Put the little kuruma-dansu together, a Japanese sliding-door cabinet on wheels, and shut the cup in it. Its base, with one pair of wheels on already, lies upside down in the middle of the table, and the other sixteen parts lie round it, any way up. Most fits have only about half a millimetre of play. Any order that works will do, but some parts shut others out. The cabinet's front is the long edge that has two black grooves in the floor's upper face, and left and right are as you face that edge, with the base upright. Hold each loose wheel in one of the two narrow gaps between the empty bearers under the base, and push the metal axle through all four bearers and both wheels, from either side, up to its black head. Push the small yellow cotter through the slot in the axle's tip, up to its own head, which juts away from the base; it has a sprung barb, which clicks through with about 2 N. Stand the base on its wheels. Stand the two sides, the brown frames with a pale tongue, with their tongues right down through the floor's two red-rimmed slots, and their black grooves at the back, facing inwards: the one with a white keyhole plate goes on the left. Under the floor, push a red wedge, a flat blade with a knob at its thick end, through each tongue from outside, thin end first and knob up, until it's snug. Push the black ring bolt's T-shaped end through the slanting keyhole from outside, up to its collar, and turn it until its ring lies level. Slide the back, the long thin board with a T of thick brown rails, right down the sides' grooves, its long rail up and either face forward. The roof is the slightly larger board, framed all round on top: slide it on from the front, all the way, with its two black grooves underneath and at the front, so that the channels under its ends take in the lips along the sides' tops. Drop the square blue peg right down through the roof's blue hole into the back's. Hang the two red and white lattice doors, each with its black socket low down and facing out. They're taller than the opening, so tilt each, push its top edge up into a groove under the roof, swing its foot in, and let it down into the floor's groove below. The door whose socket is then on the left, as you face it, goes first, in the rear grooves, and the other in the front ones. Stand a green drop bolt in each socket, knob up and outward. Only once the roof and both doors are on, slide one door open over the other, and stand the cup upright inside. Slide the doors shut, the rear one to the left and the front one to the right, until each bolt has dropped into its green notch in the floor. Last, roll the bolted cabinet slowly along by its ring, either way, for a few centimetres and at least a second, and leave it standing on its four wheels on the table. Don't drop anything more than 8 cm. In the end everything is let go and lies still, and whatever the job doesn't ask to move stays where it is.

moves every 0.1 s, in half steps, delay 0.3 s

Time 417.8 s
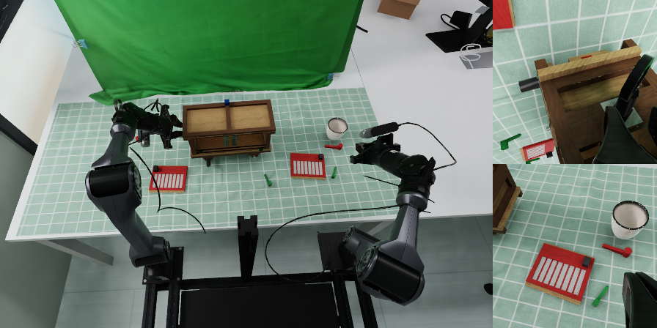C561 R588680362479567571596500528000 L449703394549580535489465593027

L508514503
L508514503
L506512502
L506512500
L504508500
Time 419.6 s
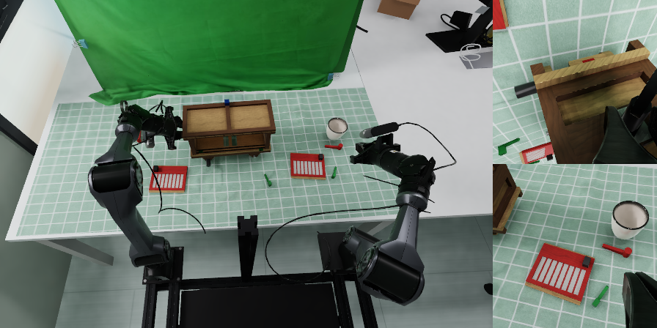C561 R588680362479567571596500528000 L451706395550579535490465593014

L500500500500500500487
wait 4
L500500500506500502490
L502500500512502505490
L500500502515502507490
L502498502517502507490
L502500502519502508490
L502500502520500506490
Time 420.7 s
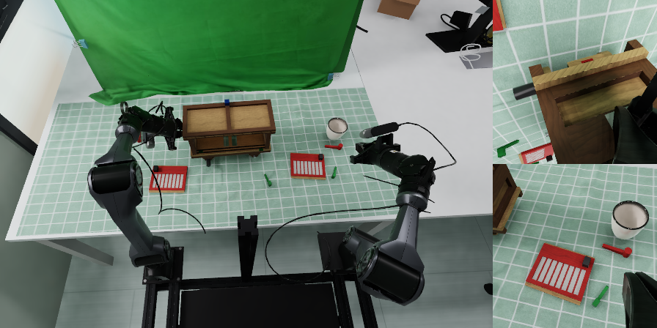C561 R588680362479567571596500528000 L452706395549579537490462592013

L500500502520500506490
L502500502520500504490
L500500502520500504490
L500500502520500504490
L498500502520500504490
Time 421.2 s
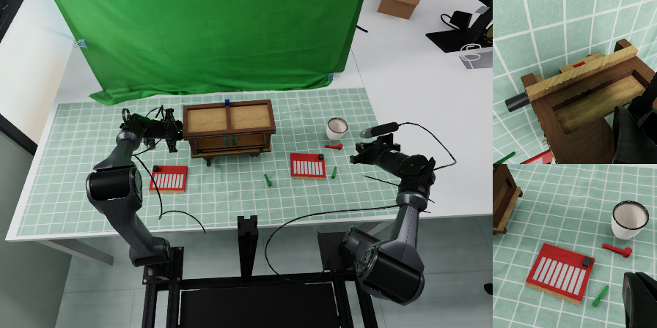C561 R588680362479567571596500528000 L452706395547574548492450586013

L498500502520500506490
L498500500518500505490
L498500502518500505490
L498498502520500504490
L498500500520500504490
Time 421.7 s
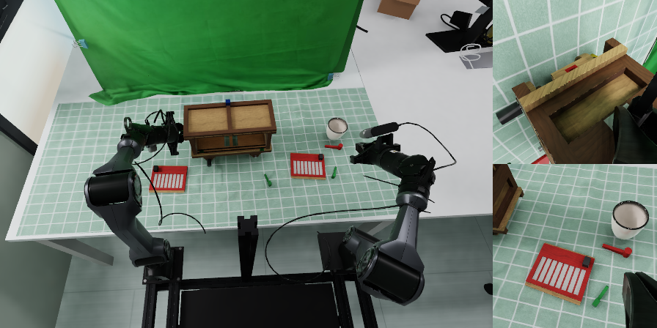C561 R588680362479567571596500528000 L452706395547568557493439579013

L498498500520500504490
L496498500520500506490
L496498500520500506490
L498498500520500504490
L498498500514500503490
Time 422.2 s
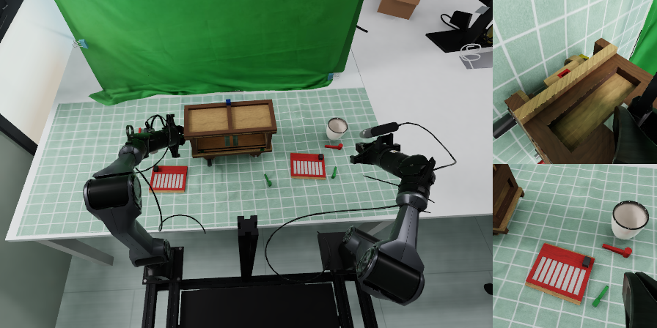C561 R588680362479567571596500528000 L453706396546561565493430571013

L496498502508500505490
hold
hold
hold
L498500500500500502514
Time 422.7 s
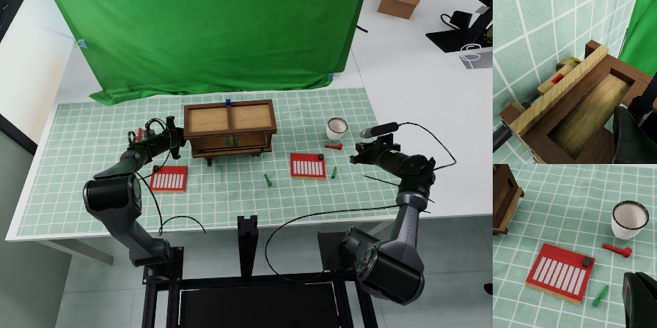C561 R588680362479567571596500528000 L453706396545555570494423564013

L498500500500500502512
L498500500500500500509
hold
L502496498
L502498498
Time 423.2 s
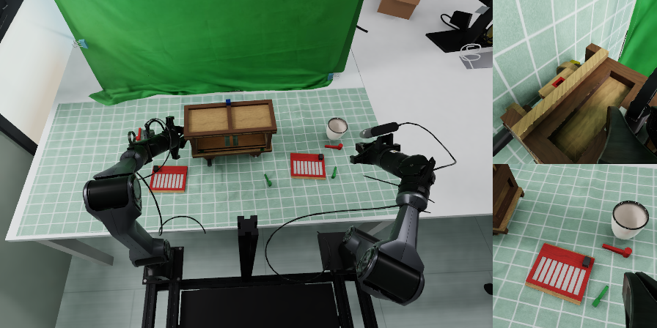C561 R588680362479567571596500528000 L452706396544556571495423564024

L504498498
L504498498
L504498498
hold
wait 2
L491490485
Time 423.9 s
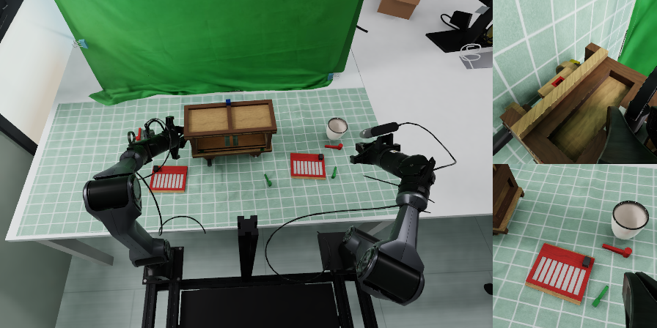C561 R588680362479567571596500528000 L452706396545555570494423564024

L482480473
L475470462
L473466458
L475466458
L475466456
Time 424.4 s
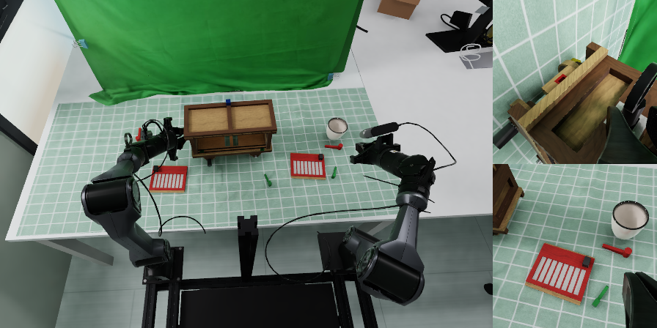C561 R588680362479567571596500528000 L450705393545555570495423564024

L484478471
L493488485
L498496496
hold
hold
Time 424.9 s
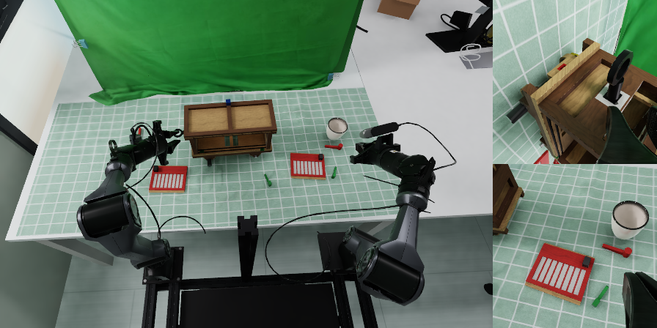C561 R588680362479567571596500528000 L445698386545555570495423564024

hold
hold
hold
hold
hold
L473510510503494516500
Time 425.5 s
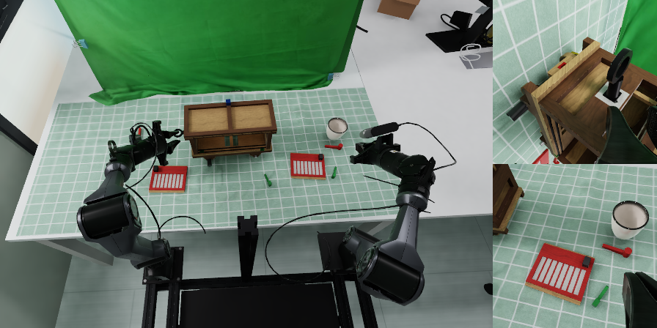C561 R588680362479567571596500528000 L445698385545555570494423564024

L444520520506488533500
L419532532506482549506
L407540539504480556506
L401548540499478562506
L399548540497478566500
L403546533493480570506
L408546525489482569500
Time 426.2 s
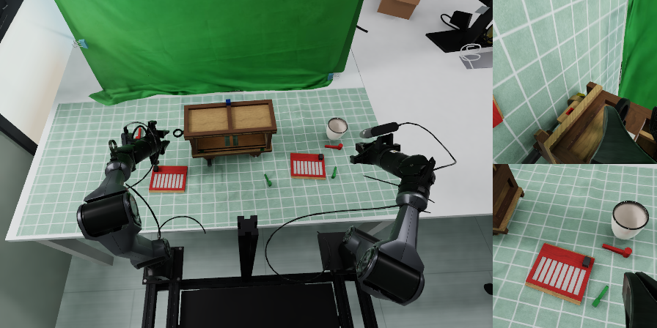C561 R588680362479567571596500528000 L431704390521563575511422562031

L419548514483484569505
L429550507479486569500
L444544502476492570500
L454536500476494572500
L470526502476498572500
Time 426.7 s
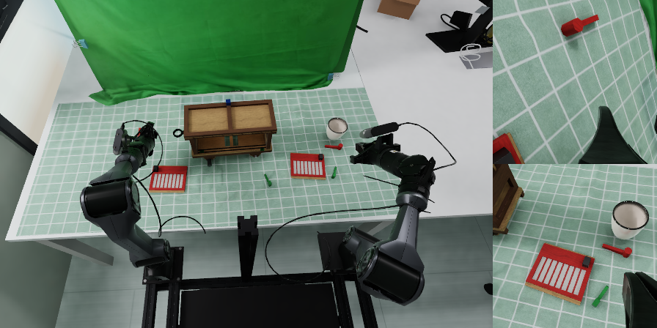C561 R588680362479567571596500528000 L415715393483571568537440571039

L480518504478500573500
L487508507480502571500
L489502511485502569500
L482502523489502559500
L475504532494504552500
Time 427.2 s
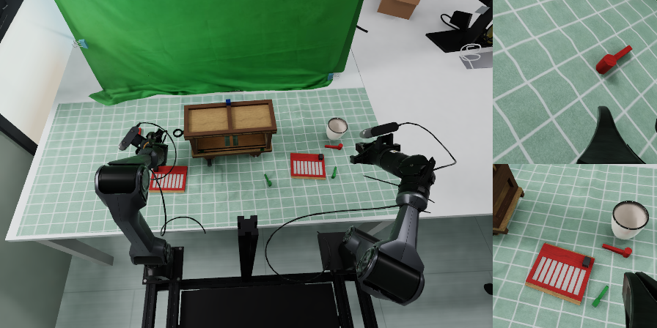C561 R588680362479567571596500528000 L411722393450565557558476578039

L482500527497502534500
L489494515500502520500
L495492508501500510500
L498492506501500508500
L498494506502500506500
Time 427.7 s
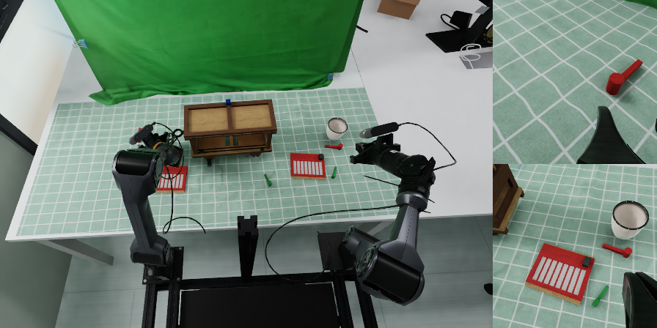C561 R588680362479567571596500528000 L408724396435553555564498577039

L498494506502500506500
L500494504
L500496502
hold
hold
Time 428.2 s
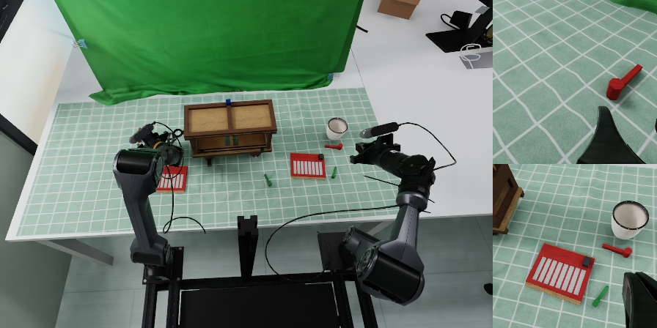C561 R588680362479567571596500528000 L407723397434551556564499577039

hold
L489510511
L478518522
L470524530
L464526529
L476520520
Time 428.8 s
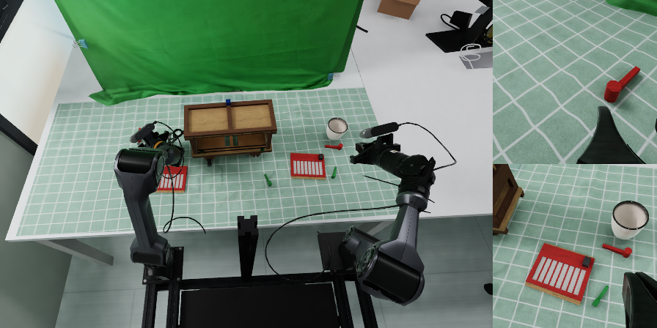C561 R588680362479567571596500528000 L407724399434549556565501576039

L483520519
L483520517
L481522517
L485518511
L489516511
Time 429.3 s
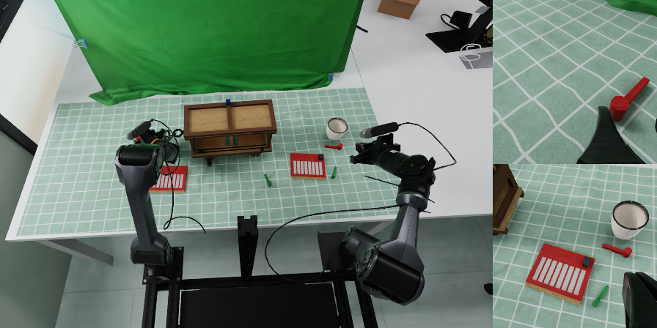C561 R588680362479567571596500528000 L401727404433549556565501576039

L491514509
L489514509
L491512507
L492512505
L492512505
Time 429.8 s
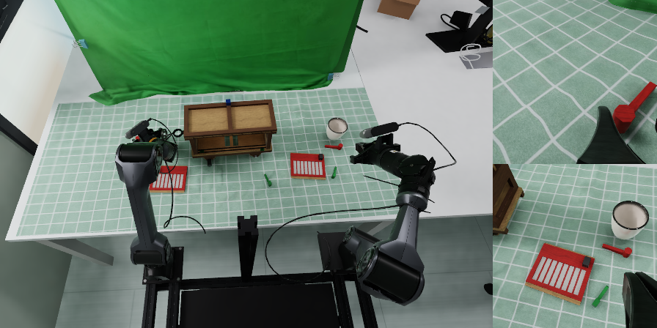C561 R588680362479567571596500528000 L399730406433549556565501576039

L492512505
L494510504
L496508502
L498506500
L498506500
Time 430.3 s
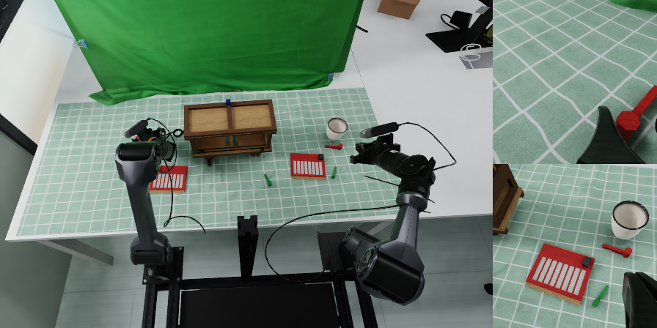C561 R588680362479567571596500528000 L397731407433549556565501576039

L500506500
hold
hold
hold
hold
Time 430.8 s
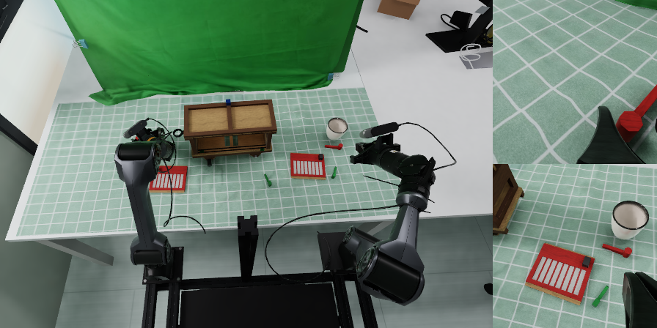C561 R588680362479567571596500528000 L397732408434550556565500576039

L498500500500502500461
L500500500500502500461
L500500500500500500476
L500500498500500500485
L500500498500500500485
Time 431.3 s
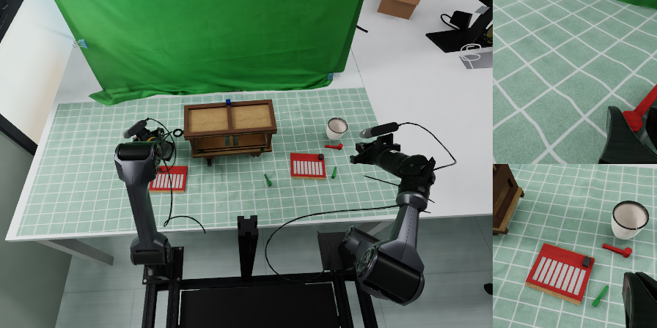C561 R588680362479567571596500528000 L397732408434550556565499576016

L500500498500500500485
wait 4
R480510525493490512500 L500472498
R460518549488482523500 L500444500
R434530573481472533500 L490412493503508508490
R419538584477468536500 L481394486507516519490
R407546583475468538500 L483404481510528525490
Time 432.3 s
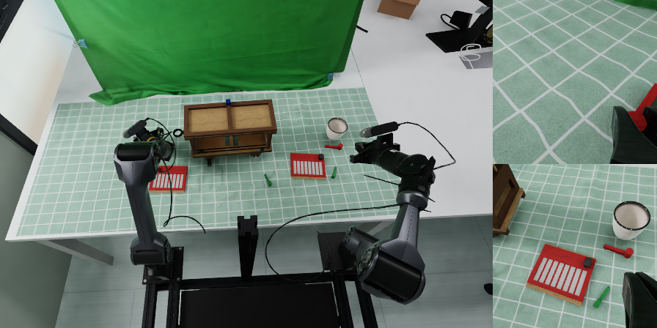C561 R586681365474568569595506530000 L397729408435550557566500575016

R402552577475468536500 L490418479510536529490
R399556566475470534500 L510436477510542525490
R395560558475472532500 L522446474510546521490
R394566548476474530500 L540458471511548517490
R392570542476476528500 L551466468509550513490
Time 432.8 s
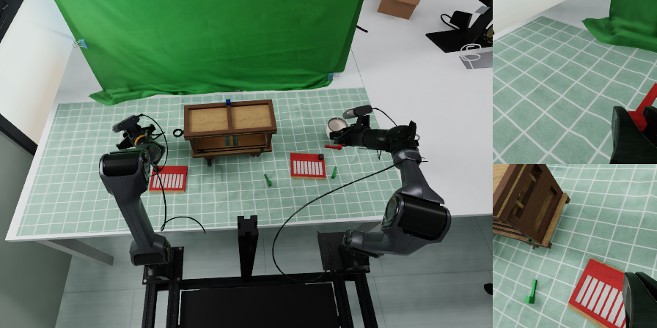C561 R571691381448568551584533542000 L395714404440541569577506564016

R391572530476476524500 L567478465505552508490
R392574524476478524500 L575488464504552504490
R393574514476480522500 L585496462502554500490
R395574506478482520500 L591502463500554496490
R408564499483484515500 L593508465496554494490
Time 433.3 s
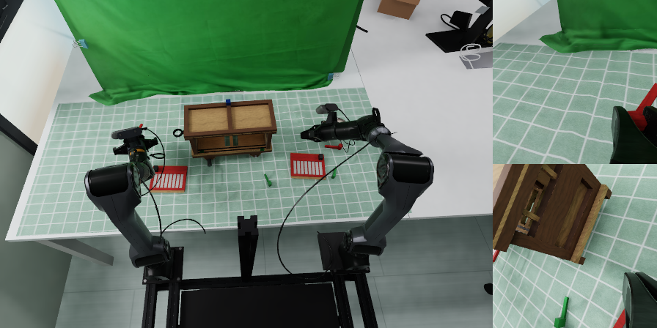C561 R549709391428564527568558545000 L406710395468536587595511530016

R418552494487486513500 L595512467495556492490
R446526496493490508500 L586514481493556491490
R470508498500494506500 L577516492493556489490
R486498499502496504500 L557520516490554493490
R492496499 L541526537488554495490
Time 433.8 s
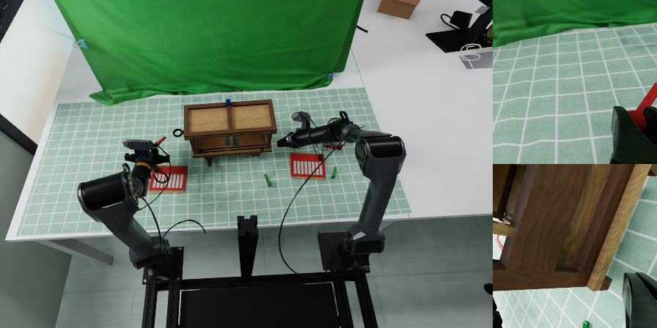C561 R533722392421560514560569541000 L422714387501542591600507495016

R492498497 L543526539490546497490
R492498497 L554526530490536497490
R492498497 L541516517494522498490
R494498498 L523506510498510498490
R494498496 L508500507
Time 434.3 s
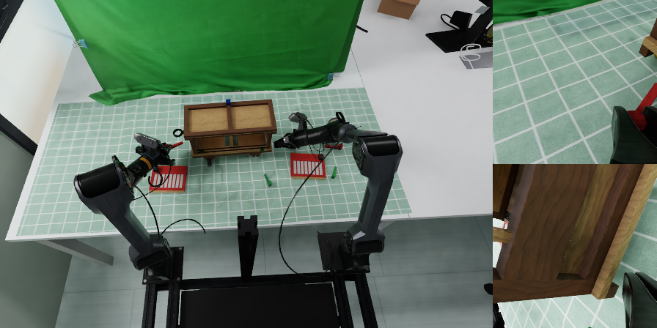C561 R531723392420559513559570541000 L433720390534549580592501460016

R496498498 L501496508
L501496508
L501496508
L502498506
L502498504
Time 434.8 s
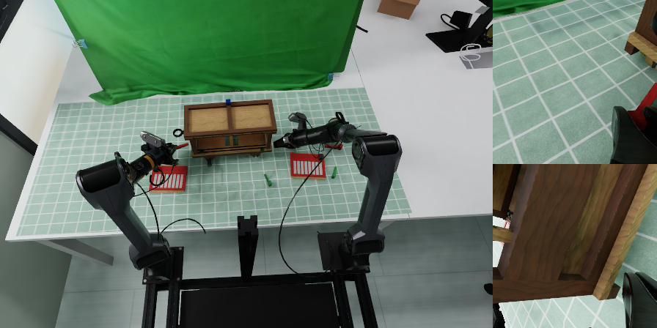C561 R531723392420558513558570542000 L437722391540551576589499454016

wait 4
R496500498 L506496502502502500490
R490498497 L516496503502504500490
R486498497 L522494506502506498490
R486500497500498500500 L522494506500506498490
R492500499 L516492503
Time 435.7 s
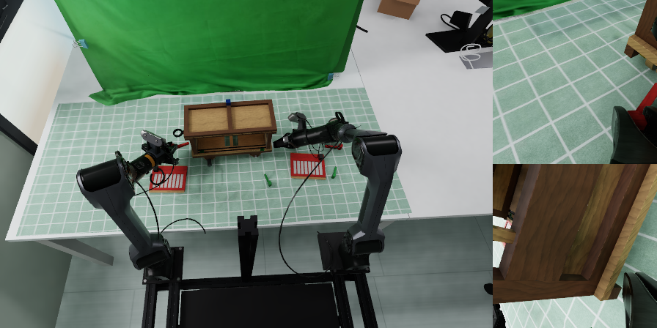C561 R530723392420558512557570542000 L437722392540550576588500453016

L512494501
L510494499
L510490499
L508492499
L508492501
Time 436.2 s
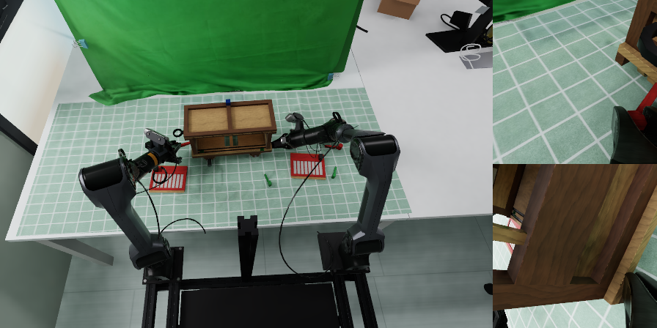C561 R528722391419558511556570543000 L441721393543550575587499451016

L508492501
L508492501
L506490500
L508490501
L508492497
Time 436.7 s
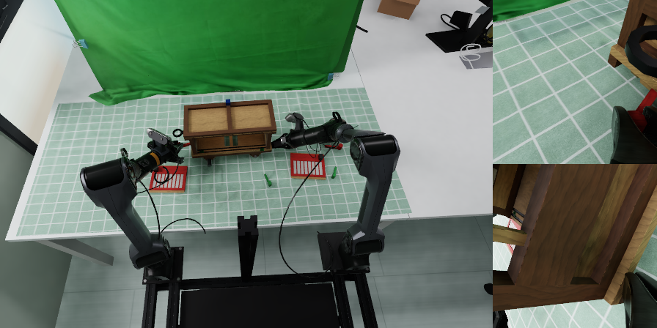C561 R528722391419558511556571543000 L443721393544550575587498450016

L508492495
L509492493
L509492493
L509492491
L509492491
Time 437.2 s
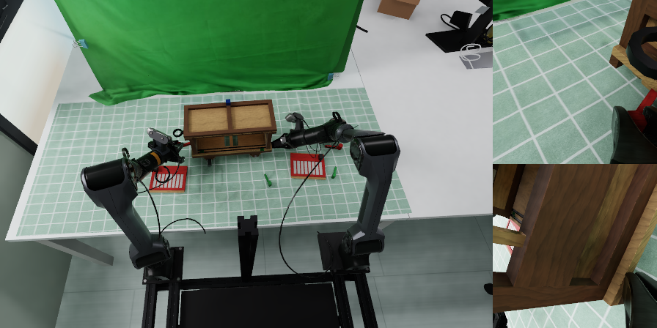C561 R528723391419558512557570543000 L443721393542551575588498452016

L509492491
L509492491
L509492491
L509492489
L509492493504506500490
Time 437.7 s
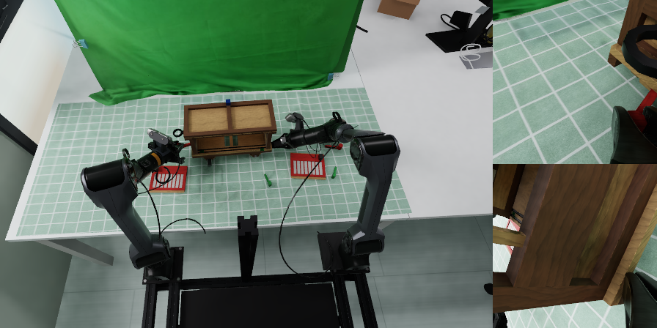C561 R528723391419558512557570543000 L443721392542551575588498452016

L508492495504508500490
L506492498504510500490
L508490501504512500490
L510490501504514500490
L510492501502514498490
